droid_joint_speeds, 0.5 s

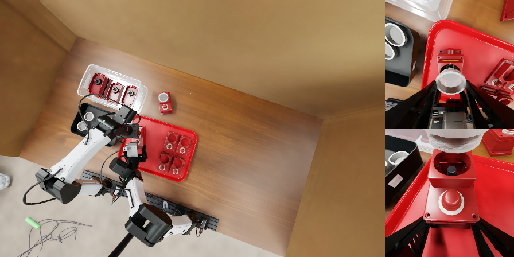R joints 68 121 67 1 34 35, 258 162 24, 69 26 -68, 36 -93 0, 67. L joints -10 104 83 -69 0 -32, 327 186 113, -1 0 -100, 35 -94 0, 52. Camera 365 -132 944, 10 4 -99, 34 -94 0

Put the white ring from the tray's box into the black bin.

[0.00, 0.00, 0.00, 0.00, 0.00, 0.00, 0.72, 0.30, -0.22, -0.29, 0.02, 0.00, 0.50, 0.50]
